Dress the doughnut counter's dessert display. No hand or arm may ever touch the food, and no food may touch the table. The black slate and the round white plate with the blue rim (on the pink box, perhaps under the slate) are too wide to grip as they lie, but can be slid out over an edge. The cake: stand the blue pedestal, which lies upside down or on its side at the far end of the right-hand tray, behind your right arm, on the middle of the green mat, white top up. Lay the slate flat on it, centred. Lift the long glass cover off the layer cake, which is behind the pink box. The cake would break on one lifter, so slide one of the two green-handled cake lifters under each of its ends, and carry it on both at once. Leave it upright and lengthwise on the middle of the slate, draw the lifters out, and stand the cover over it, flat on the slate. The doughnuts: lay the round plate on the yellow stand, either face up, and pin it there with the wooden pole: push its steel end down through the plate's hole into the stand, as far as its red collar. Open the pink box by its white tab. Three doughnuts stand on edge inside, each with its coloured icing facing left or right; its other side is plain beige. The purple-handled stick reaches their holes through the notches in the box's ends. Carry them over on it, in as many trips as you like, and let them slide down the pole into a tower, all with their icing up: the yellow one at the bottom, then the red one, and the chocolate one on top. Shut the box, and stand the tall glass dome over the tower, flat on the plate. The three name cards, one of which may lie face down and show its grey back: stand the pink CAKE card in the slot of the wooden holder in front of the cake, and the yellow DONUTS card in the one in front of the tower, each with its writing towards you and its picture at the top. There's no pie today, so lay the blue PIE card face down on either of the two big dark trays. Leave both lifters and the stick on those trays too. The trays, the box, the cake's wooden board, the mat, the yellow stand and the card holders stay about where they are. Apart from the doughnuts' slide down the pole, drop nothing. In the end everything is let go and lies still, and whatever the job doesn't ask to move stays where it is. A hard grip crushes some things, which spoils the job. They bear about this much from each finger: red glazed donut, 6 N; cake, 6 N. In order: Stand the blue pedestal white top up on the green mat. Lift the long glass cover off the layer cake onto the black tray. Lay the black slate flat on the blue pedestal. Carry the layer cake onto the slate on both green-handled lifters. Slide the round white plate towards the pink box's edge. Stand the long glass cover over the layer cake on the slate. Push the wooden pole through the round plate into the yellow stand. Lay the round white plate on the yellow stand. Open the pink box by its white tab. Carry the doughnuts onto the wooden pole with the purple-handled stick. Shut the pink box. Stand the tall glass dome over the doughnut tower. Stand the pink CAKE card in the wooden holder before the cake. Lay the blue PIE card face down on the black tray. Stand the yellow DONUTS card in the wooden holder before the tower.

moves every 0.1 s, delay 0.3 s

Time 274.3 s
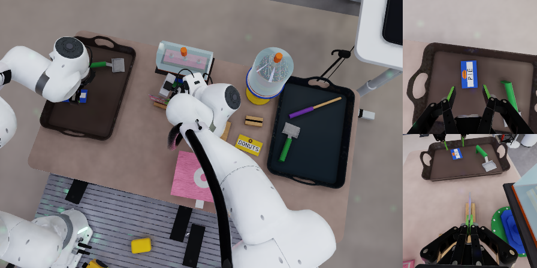C577 R467751336439576520532501595004e540650223 L382750346465594501504500600073e377629245

R500504501
R500505501
R499504501
R499502502
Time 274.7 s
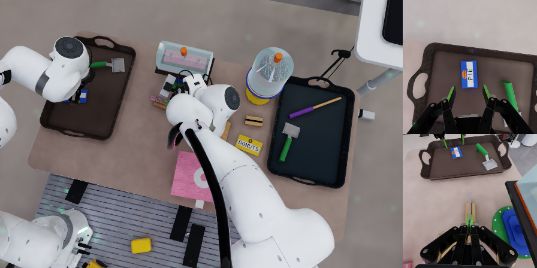C577 R467752336439576520532501595004e540651223 L382750346465594501504500600073e377629245

R499501502
hold
hold
hold
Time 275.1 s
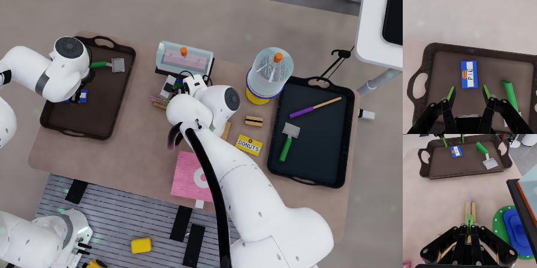C577 R467753336439576520532501595004e539651224 L382750346465594501504500600073e377629245

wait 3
R500500500499500500522 L499503500
R501500500499500500522 L498506500
R501500500499500500520 L497513501
R500499500500500500510 L495517503
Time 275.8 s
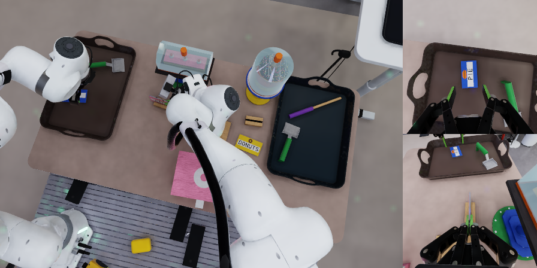C577 R467754336439576520532501595004e539651224 L382750346465594501504500600073e377629245

R502497499 L494520503
R504495498 L493518503
R509488496 L495514502
R511483495 L496511502
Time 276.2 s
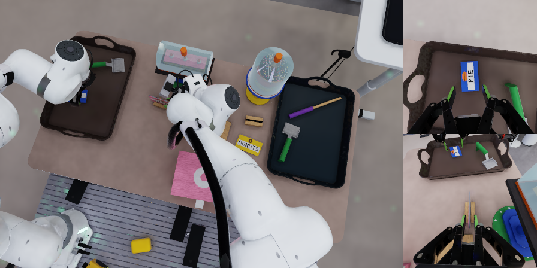C577 R467754337438576519532501595026e540651224 L380755345466594501504500600073e378630247

R512473494 L498506502
R511468495 L498504502
R508477495 L499502502
R506478496 L499502502
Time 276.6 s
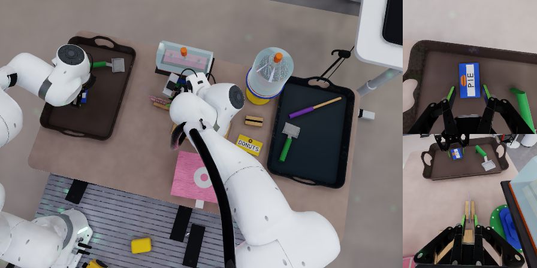C577 R470748336438576520532501595025e542648222 L379760346466594501504500600073e378631250

R504474497 L500502501
R502476498 L499501501
R503484497 L500501501500500500460
R503494499 L500500501500500500460
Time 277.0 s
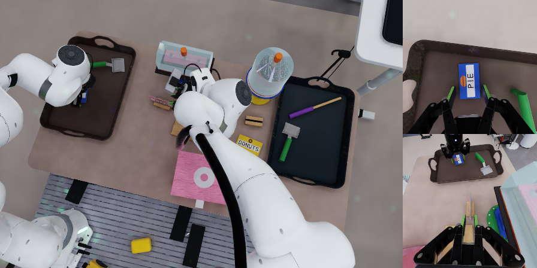C577 R473737335438576520532501595025e545644218 L378761346466594501504500600073e379631250

R501493500 L500500501500500500460
R500495499 L500500500500500500460
R501501498 L500500500500500500460
L500500500500500500460
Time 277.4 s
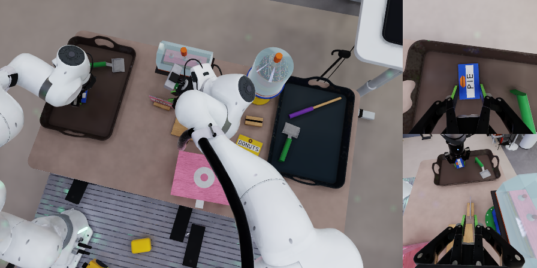C577 R473731335438576520532501595025e547642215 L378761346466594501504500600057e379631250

L500500500500500500460
hold
L500499500
L500497500
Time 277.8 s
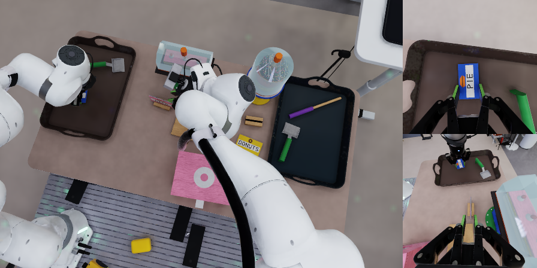C577 R473730334438576519532501595025e547641215 L378761346466594501504500600054e379631250

L500490500
L500483499
L500474499
L501473498
L501479499
L501485498
L501488499
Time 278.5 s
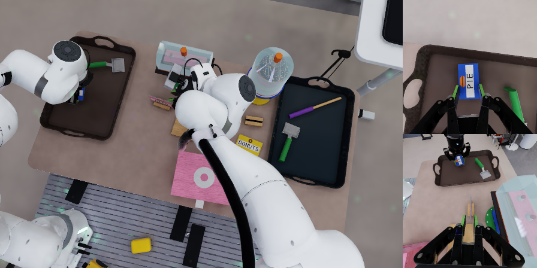C577 R474730334438576519532501595025e548641215 L378753346465594502504499600054e377630247

L501486499
L501488499
L500491498
L500494499
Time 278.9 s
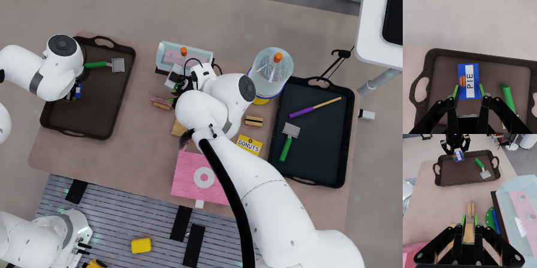C577 R474730334438576519532501595025e548641215 L378747346465594502504500600054e376628243

L500493499
L501493499
L501492498
L501494498
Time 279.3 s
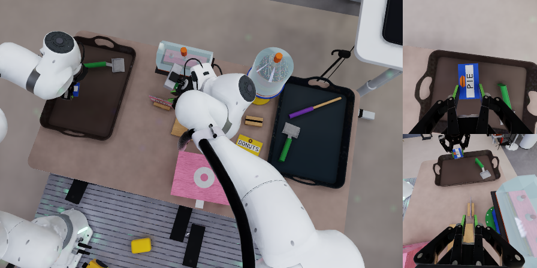C577 R474730334438576519532501595025e548641215 L378744346465594502504500600054e376628242

L500497499
hold
hold
hold
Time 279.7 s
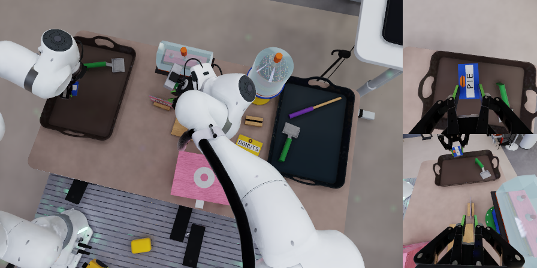C577 R474730334438576519532501595025e548641215 L378741346465594502504500600054e375628240

hold
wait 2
R501498498498501501500 L505495498498499498490
R502497497497501503500 L509490497497498497490
R504494493495502506506 L516480495495497494490
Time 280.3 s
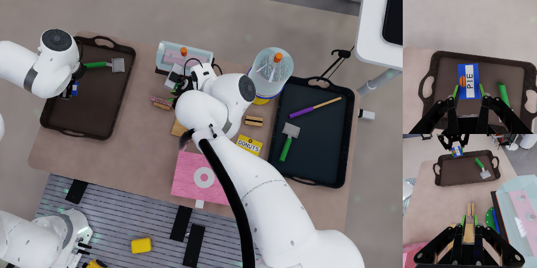C577 R474730334438576519532501595025e548641215 L378741346466594501504500600054e375628240

R506492491493504508506 L520475493494496492490
R504494492495502505500 L515480494495497494490
R503493492496502505505 L514481495495498494490
R503494491494503507505 L520480493494497492490
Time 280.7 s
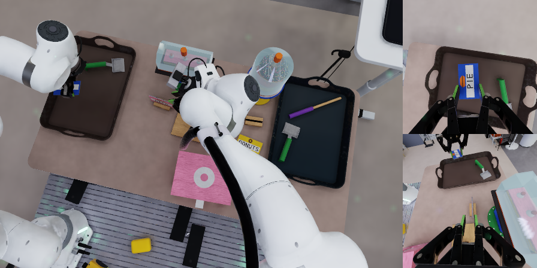C577 R475728332435574517535509593029e549640214 L383736345472596495500505600054e376627240

R506492489492504509500 L523472493493495491490
R504493494495502506500 L512482496496497496490
R502494494496502505505 L513485497495498495490
R502494491494503507505 L518482495494496493490
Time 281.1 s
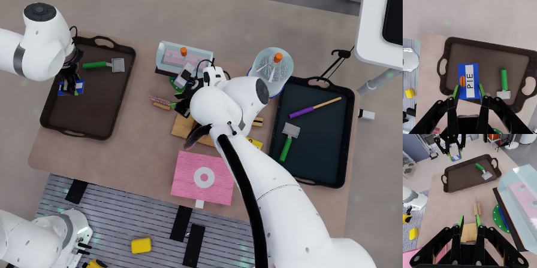C577 R477725329429569514538521590037e552638212 L391726342483598486496513599054e375627240

R506491488493504509500 L523471494493495491490
R505493493496502505500 L512482496496498495490
R503494493495502505505 L514486495495497495490
R503493491493503508505 L520483494493496492490
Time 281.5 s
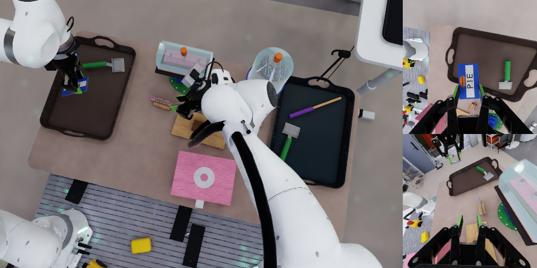C577 R478723325423563512540532586042e554637210 L398718340494597478493522597054e376628241

R507491490493504509500 L523476494493496491490
R508489488492505510505 L524480493492495491490
R505488485490505511505 L528487491491493489490
R505492490494503507500 L519493496494496493490
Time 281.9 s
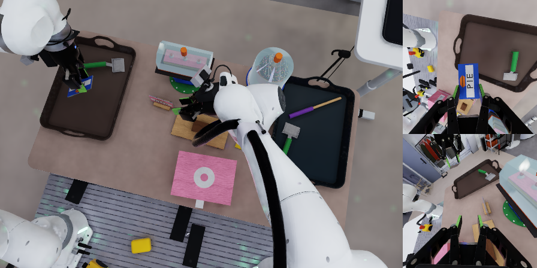C577 R480720322418556510540544580047e557635208 L406710337505595470491530595054e377628243

R507491491494503508505 L517496496494496493490
R505488488490505511505 L525498491492495490490
R509487484489506513509 L532500491490493488490
R511486484490506512505 L531501492490493489490
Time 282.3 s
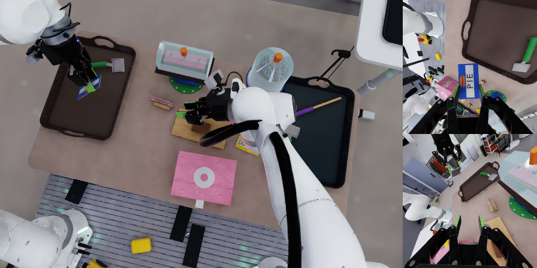C577 R483715317412546510539558571052e561633204 L416705334520590461490541590054e378630246

R508485484489506512509 L531499491490494488490
R508487484489506513505 L529499491490494488490
R508488486491505512510 L529499490490493488490
R507490488492505510506 L530499490491493488490
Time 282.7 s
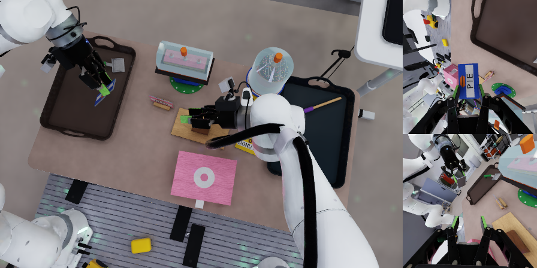C577 R486710311406532512533575557062e565631199 L429704330538579452490555583054e379631250

R504492493494503506505 L531499490491493488490
R503494495497502504500 L531500491490493488490
R502497498 L532501491490494488490
L531501492490494489490
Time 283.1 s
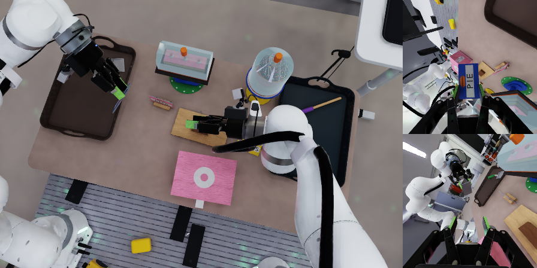C577 R489706306403519516524587543073e568629194 L442703326556563446495568573054e379632252

L531500491491493489490
L531499491491493488490
L530500490490493488490
L531500491490494488490
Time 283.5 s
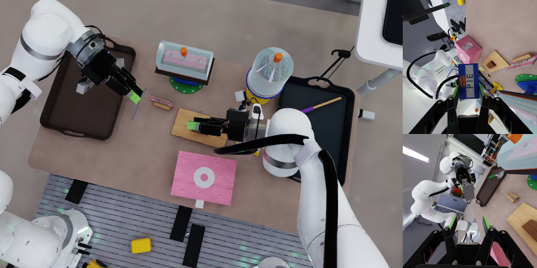C577 R490705305403517517522588541073e569629193 L454703323569545444501577563054e381633253

L518501496495496493490
L515501496496496495490
L515497496494496494490
L519500492493496492490
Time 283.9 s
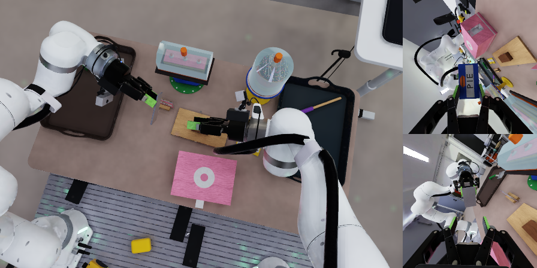C577 R490704305403516517522588541073e569629193 L467702319581524446510585552054e382634254

L512502496497498496490
L508500499498498497490
L508498498497498497490
L510501496496498496490
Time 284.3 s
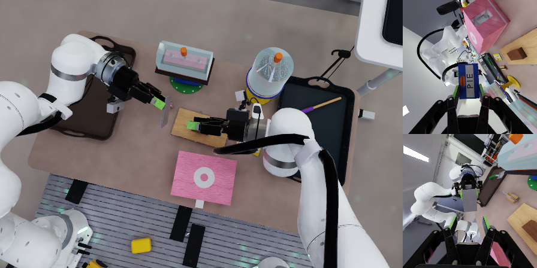C577 R490704305403517517522588541073e569629193 L475703317585511449517587546054e384634255

L508502497497498497490
L506500499498498498490
L503500498
L505501497498499499490
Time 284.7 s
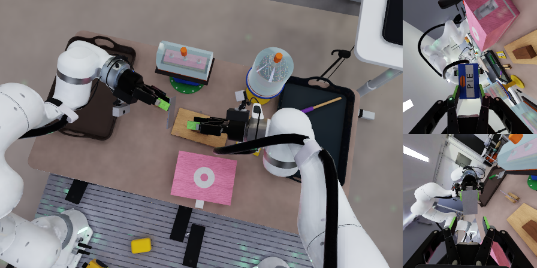C577 R490704305403517517522588541073e569629193 L478702316587505451520588543054e385635256

L506500498498499498490
L506500498498499498490
L503501499
hold
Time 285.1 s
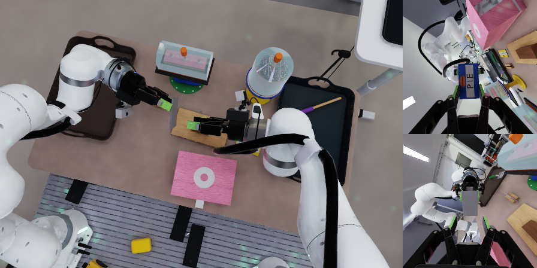C577 R490704305403517517522588541073e569629193 L480702316588502452521588542054e385635256

hold
hold
hold
hold
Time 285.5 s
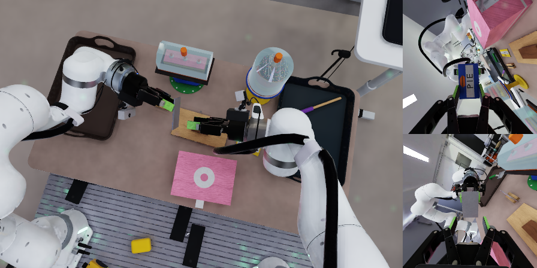C577 R490704305403517517522588541073e569629193 L481702315588500453522589541054e386635256

hold
R497500501
R494501501
R489502503
R486503504499501499500
R484503505
R485502504
R489501504
R494501502
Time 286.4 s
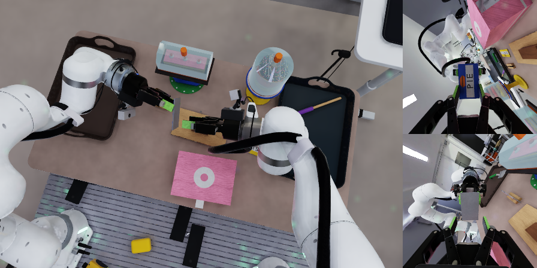C577 R485705306403517516523588541073e567629194 L481702315588500453522589541054e386635256

R495500502
R494501502
R492502502
R492502502
